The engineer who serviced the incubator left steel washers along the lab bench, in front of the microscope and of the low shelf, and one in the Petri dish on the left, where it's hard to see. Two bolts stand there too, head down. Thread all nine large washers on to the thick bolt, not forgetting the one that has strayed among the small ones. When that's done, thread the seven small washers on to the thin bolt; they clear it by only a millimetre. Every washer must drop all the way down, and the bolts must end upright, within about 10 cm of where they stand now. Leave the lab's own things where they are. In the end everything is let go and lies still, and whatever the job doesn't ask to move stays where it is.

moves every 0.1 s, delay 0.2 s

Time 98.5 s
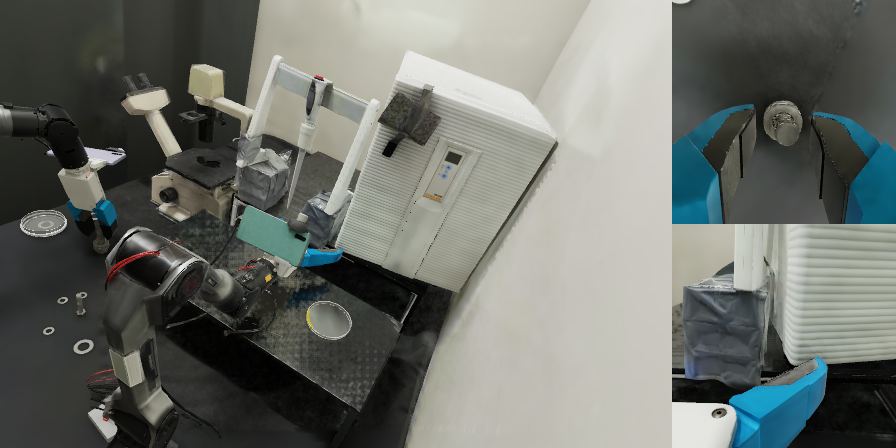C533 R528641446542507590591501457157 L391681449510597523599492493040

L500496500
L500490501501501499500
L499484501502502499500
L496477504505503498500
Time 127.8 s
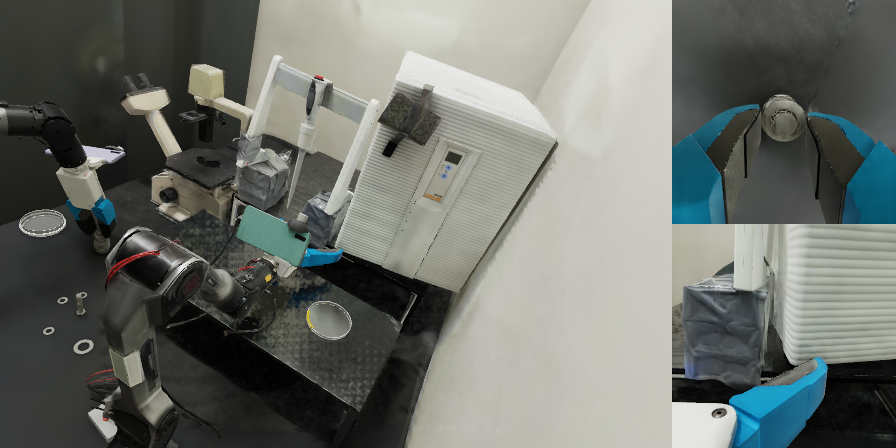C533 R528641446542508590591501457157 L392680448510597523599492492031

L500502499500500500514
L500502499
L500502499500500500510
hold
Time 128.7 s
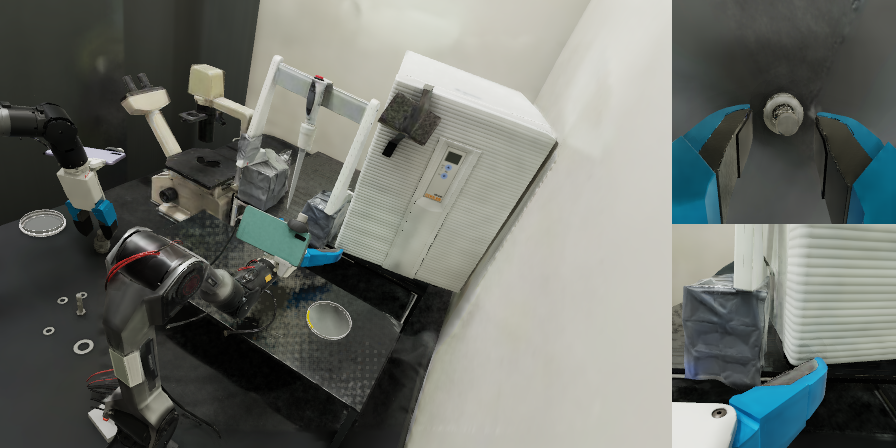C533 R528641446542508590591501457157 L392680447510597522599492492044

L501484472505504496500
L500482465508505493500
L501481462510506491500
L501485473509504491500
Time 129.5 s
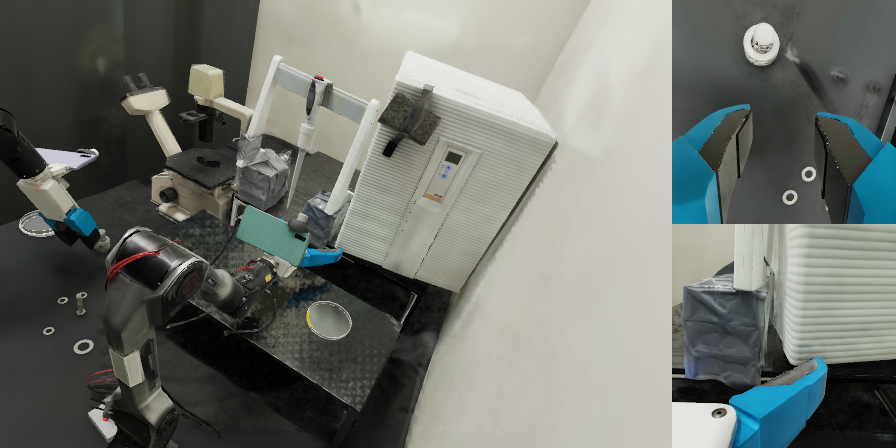C533 R528641446542508590591501457157 L393672427526591532596480479044

L509485463504508489500
L508486463503509489500
L508489462501509491500
L509492461499509494500
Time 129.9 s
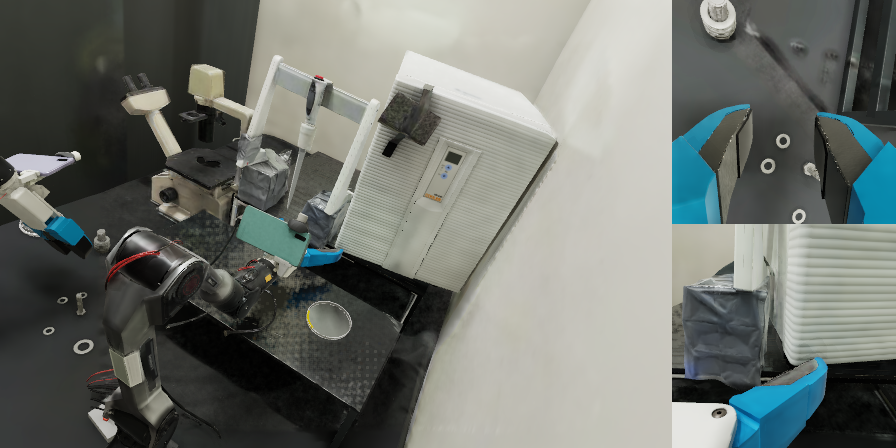C533 R528641446542508590591501457157 L397667413540586532590470467044

L510493462497509495500
L512495462496509497500
L514497462495509498500
L515499462494509500500
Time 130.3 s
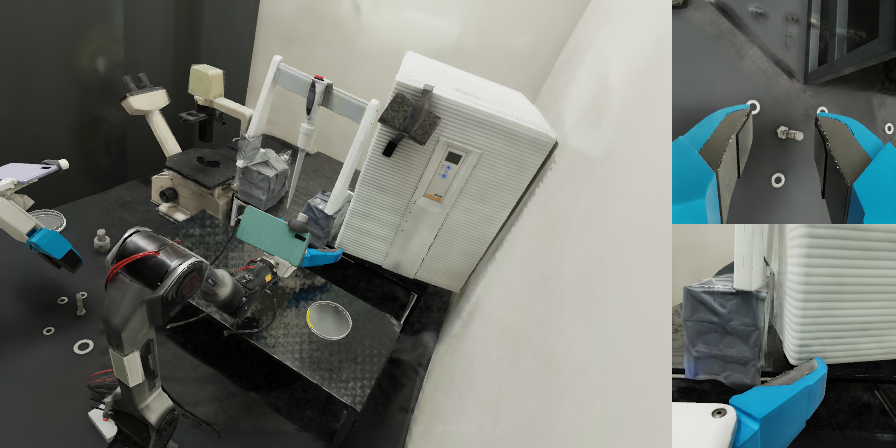C533 R528641446542508590591501457157 L400666402547584526584465459044

L519503462494509502500
L523509462494509504500
L526510463495509505500
L530515467496509508500
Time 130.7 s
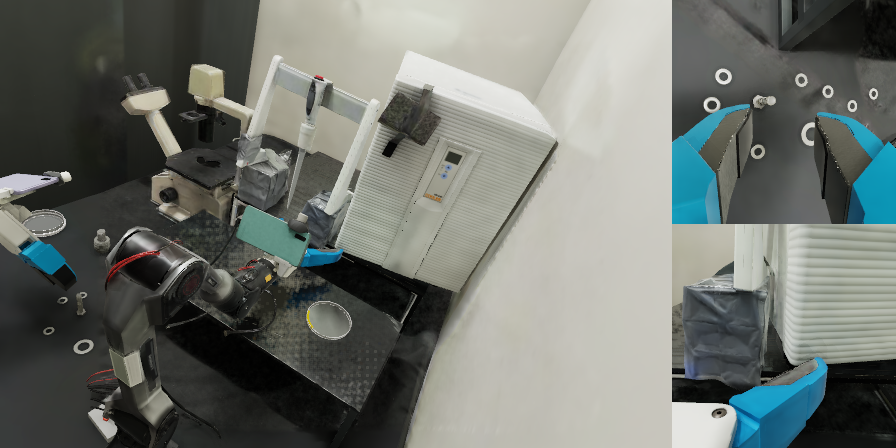C533 R528641446542508590591501457157 L404668389547587516581465453044

L531520472497509512500
L525515481498507509500
L521515488499505511500
L519514493500503513500
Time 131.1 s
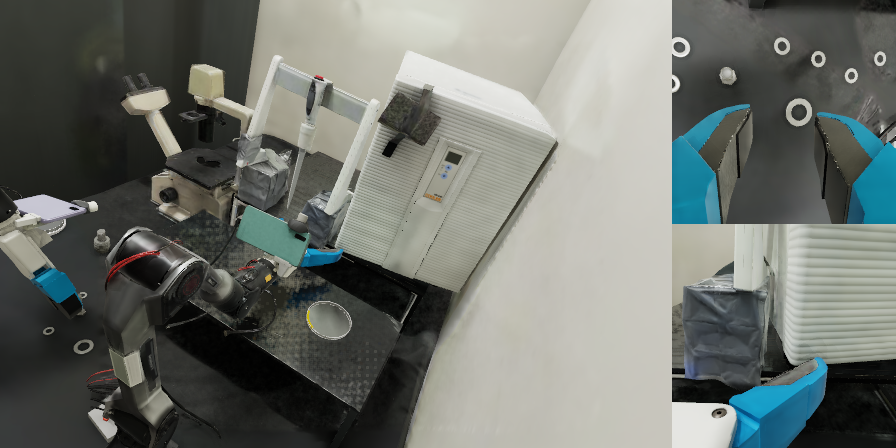C533 R528641446542508590591501457157 L411676380534594509581476446044

L515511496500502510500
L510513498500502509500
L506513500500502508500
L507512501500502508500
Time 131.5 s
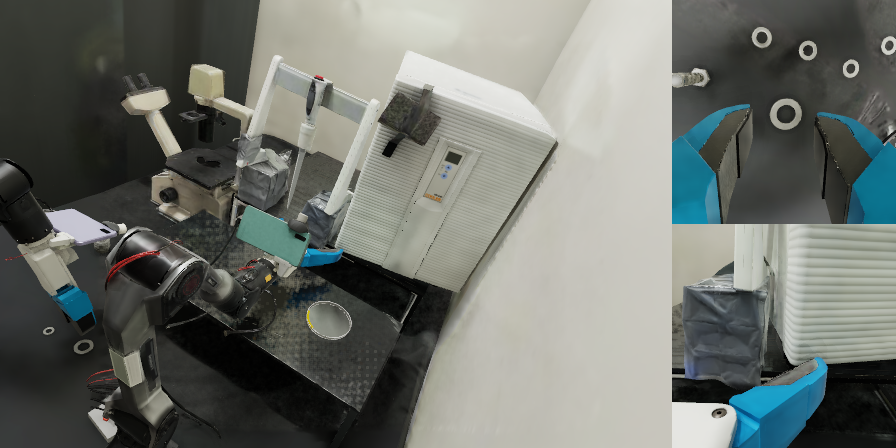C533 R528641446542508590591501457157 L417681378524597508581485444044

L506510501500502507500
L504506501500501504500
L503504501500500503500
L503504501
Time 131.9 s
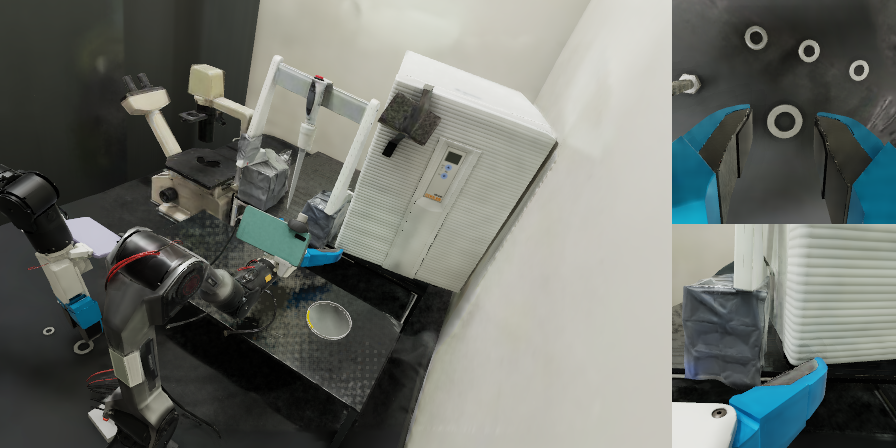C533 R528641446542508590591501457157 L419685378516598507581491442044

L504505501500500503500
L504506501500500503500
L504506501
L502503501
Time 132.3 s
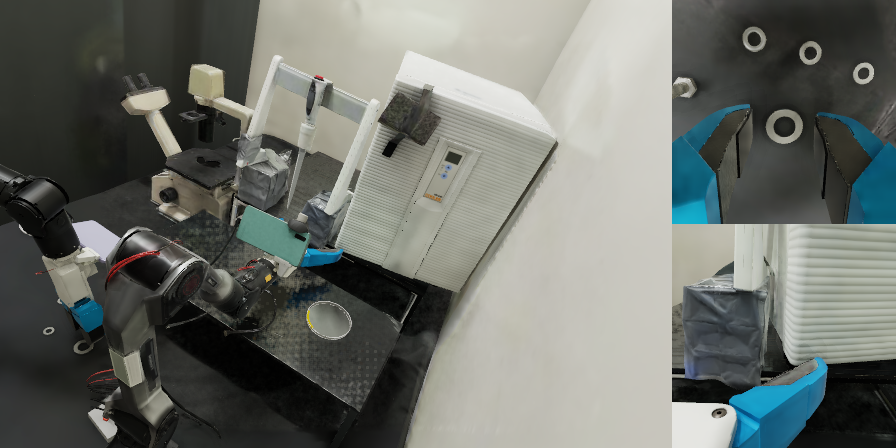C533 R528641446542508590591501457157 L420687379514599507582493443044

L502500501
L502499500
L502499500
L502499500
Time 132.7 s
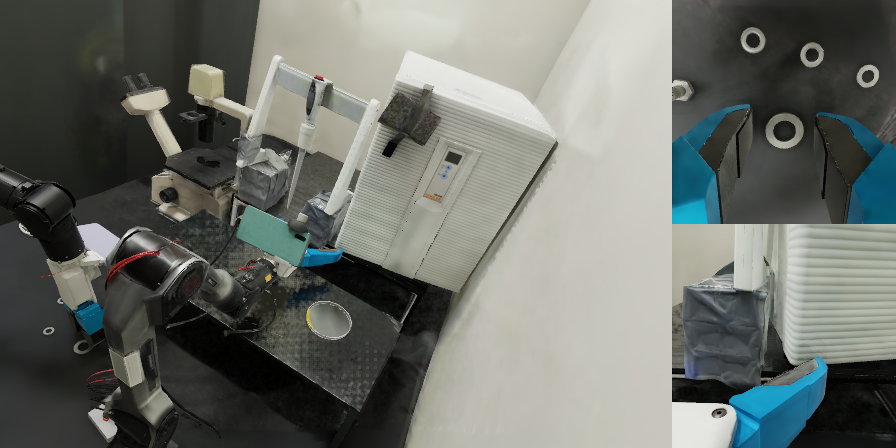C533 R528641446542508590591501457157 L420688379512599507582495443044

L502499500
L502499500
L502499500
L502499500
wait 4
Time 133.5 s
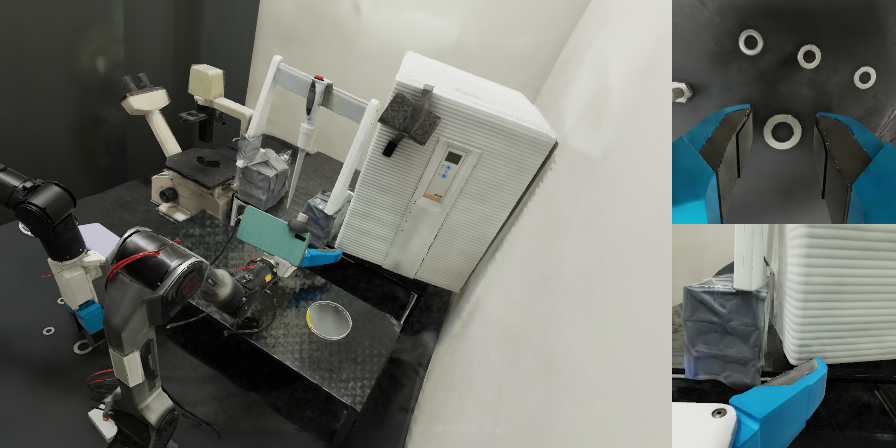C533 R528641446542508590591501457157 L420688379512599507582494443044

L497504496500500502500
L494507491500500503500
L492510490500500504500
L492512490500500505500
L492511493500500505500
L493510496501500505500
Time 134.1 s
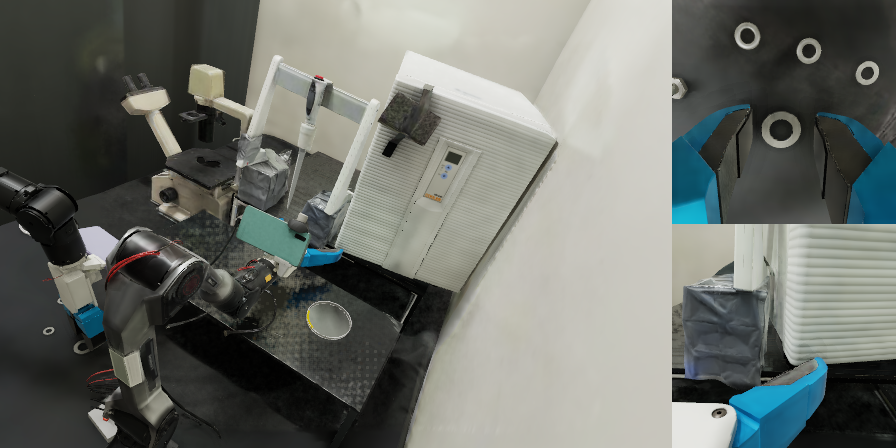C533 R528641446542508590591501457157 L420690377510599507582496442044

L495507497501500503500
L496505498
L497504499
L496505499
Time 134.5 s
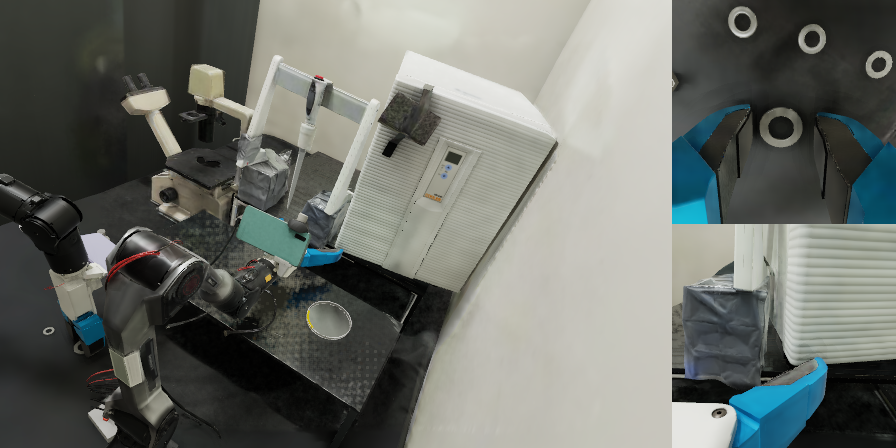C533 R528641446542508590591501457157 L419692376507600507582499442044

L496505499
L496506499
L497505500500500501493
L497505500500500501493
L497504500
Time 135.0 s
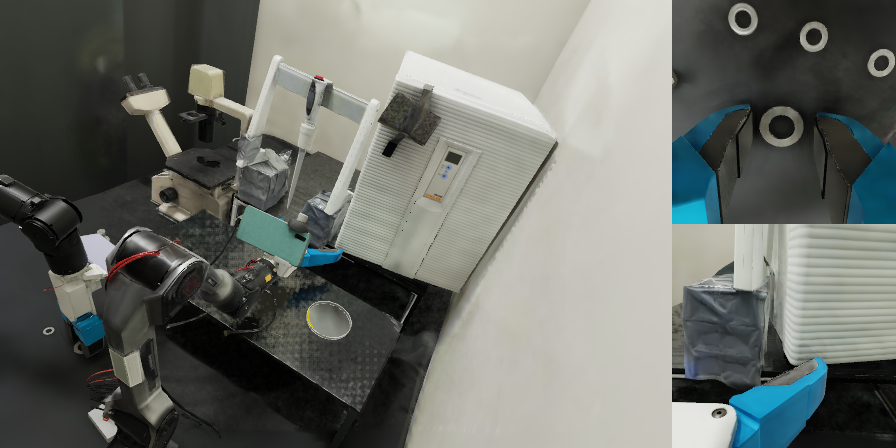C533 R528641446542508590591501457157 L419693376506600507582499442043

L497504500
L497504500
L497504500
L498504500500500501494
L498504500500500501494
L499504499
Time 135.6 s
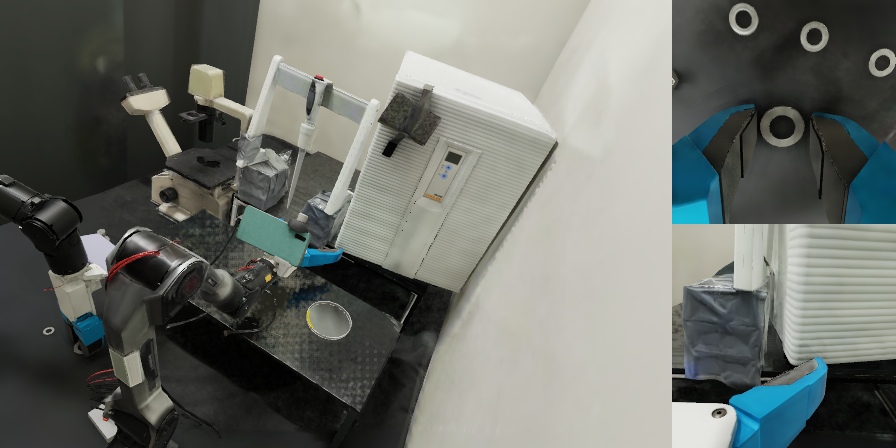C533 R528641446542508590591501457157 L419693376506600507582499442037

L499504499
L499503499
L499503499
L499504499500499500494
L499504499500499500494
L500503499500499500495
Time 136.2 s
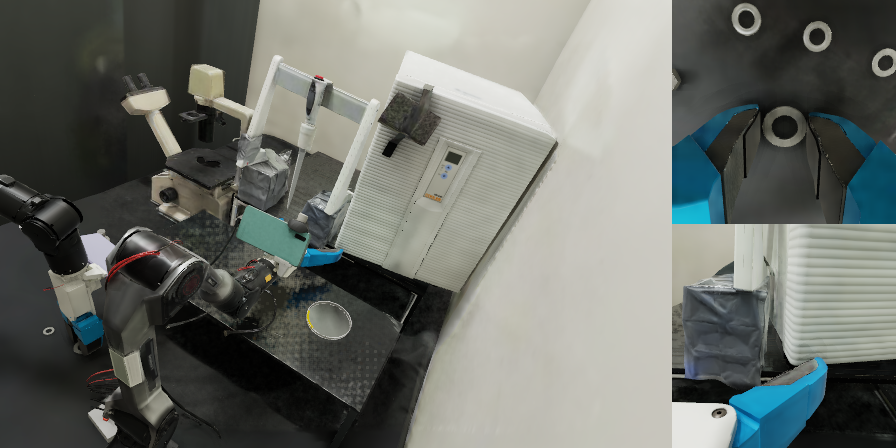C533 R528641446542508590591501457157 L418693376506600508582500442032

L500504498
L500503498
L500503498500500500490
L500504498
L500504498
L500504498
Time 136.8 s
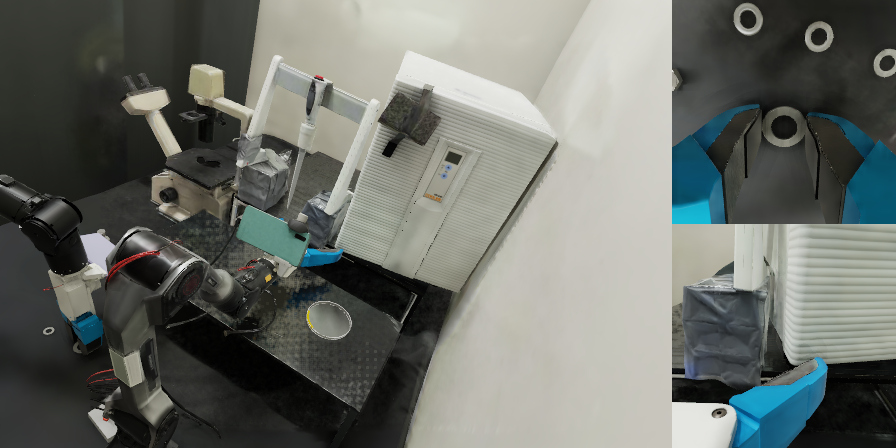C533 R528641446542508590591501457157 L418693376506600508582500442031

L500504498
L500501498
L500498498
L500495498500500498490
L500492498500500497490
L499482500499500494490
L498473502499500491490
L497464507500500486490
L496461511500500483490
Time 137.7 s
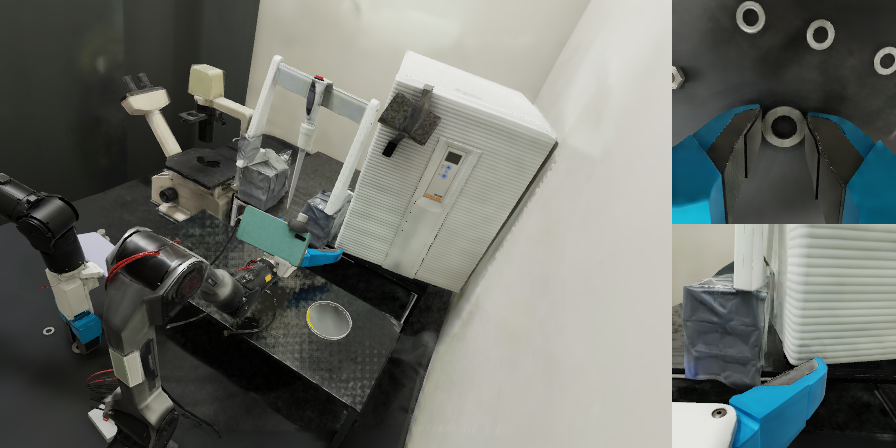C533 R528641446542508590591501457157 L418691376508599507582498442031

L493460520501501483490
L491460528502501484490
L488463535505499487490
L486467538506498489490
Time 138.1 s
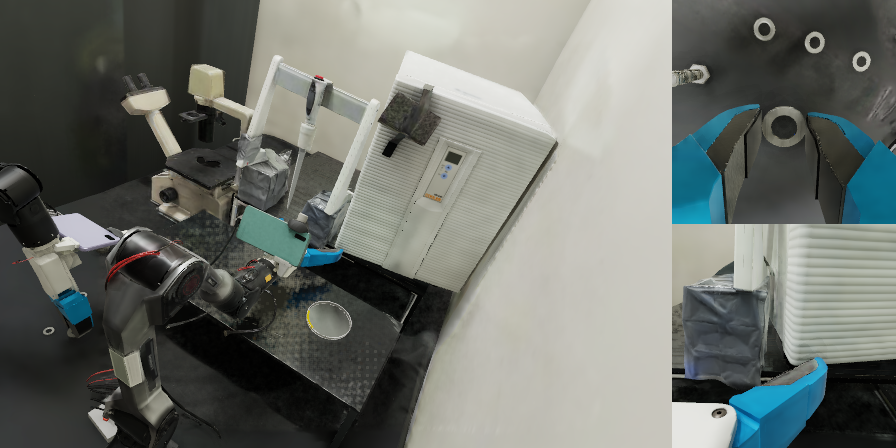C533 R528641446542508590591501457157 L414680380525597506580483443031

L488476530505498493490
L484481532507495495490
L480483536508492495490
L480484536508490495490
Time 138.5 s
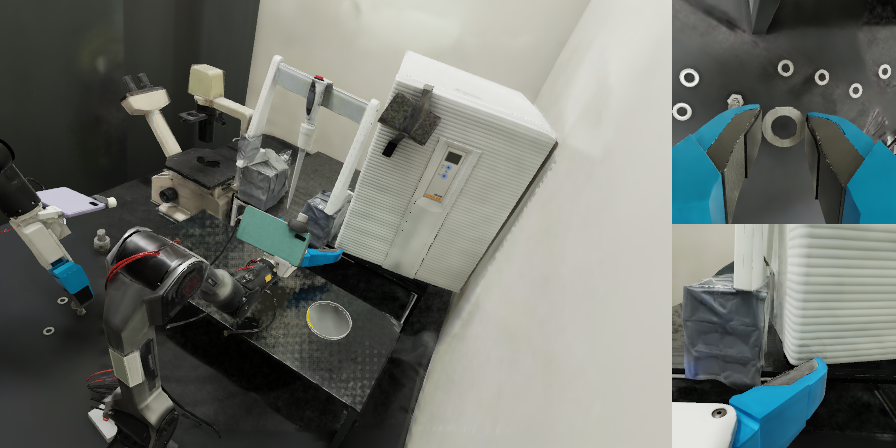C533 R528641446542508590591501457157 L412672390534593511579477444031

L479485539509488494490
L478487542510486493490
L480489537509487494490
L479490539509486493490
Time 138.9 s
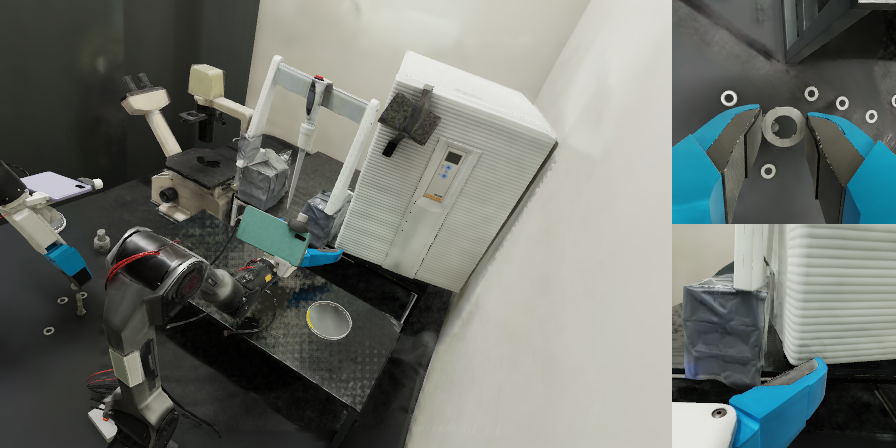C533 R528641446542508590591501457157 L407669399538590521583477449031

L479491541509485493490
L481492537508487493490
L481493539506487495490
L480494541504486497490
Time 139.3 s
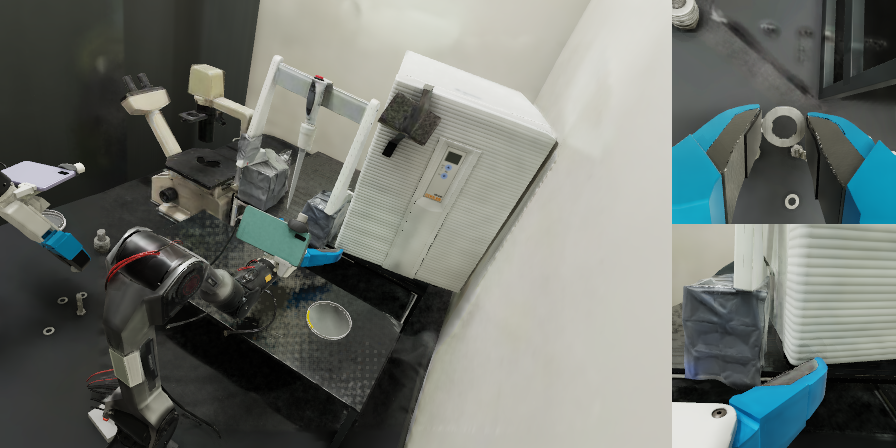C533 R528641446542508590591501457157 L400669410539585535588477459031

L481494543503486498490
L483495541501488500490
L485497537498490502490
L488498529496493502490
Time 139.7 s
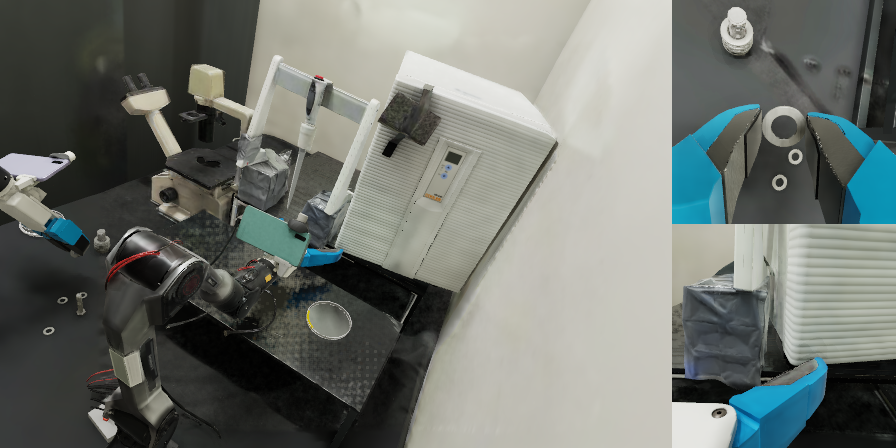C533 R528641446542508590590501457157 L392670424532584544594477476031

L496495518497497501490
L499495515499498499490
L499495514501498498490
L499495515501498497490
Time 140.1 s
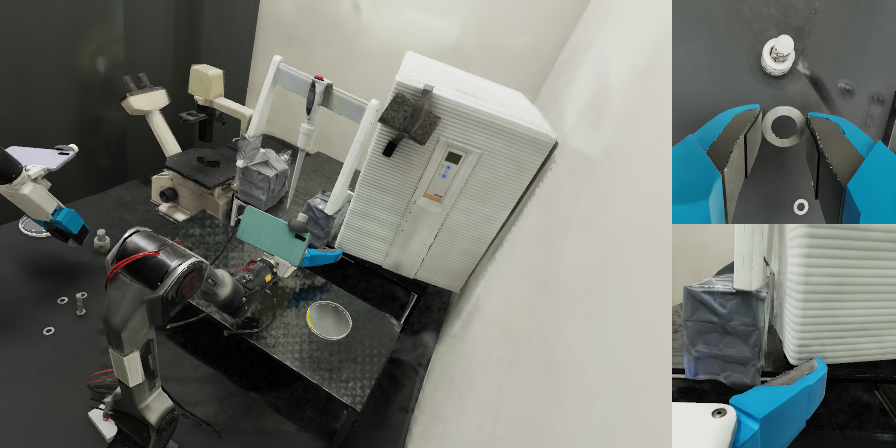C533 R528641446542508590591501457157 L387672430525587542597480483031

L498496514502498498490
L498498511
L498498508
L499499507501499498490
